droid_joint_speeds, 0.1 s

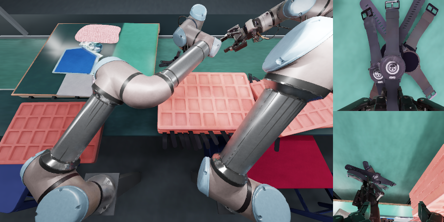R joints 63 -45 56 -69 -47 -134, 737 -329 173, -4 79 -61, -100 -7 -2, 79. L joints 51 -20 25 -103 -81 16, 827 -145 24, 20 3 -98, 79 59 18, 18. Camera 120 0 649, 40 0 -91, -1 -100 0

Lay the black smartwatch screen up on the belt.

[-0.06, 0.06, -0.02, 0.28, 0.24, -0.48, 0.30, 0.00, -0.07, 0.00, 0.07, 0.00, 0.00, 1.00]
